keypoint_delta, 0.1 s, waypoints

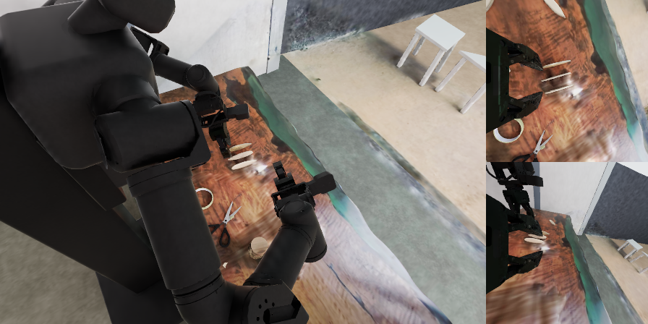R 131 798 501, 0 62 79, 38 73 -57, 43. L -52 887 658, 26 97 -1, 8 -3 -100, 58. Camera 960, 0 83 56, 100 0 0

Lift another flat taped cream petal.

R500500500498497503502503497 L462500515495498488516498497
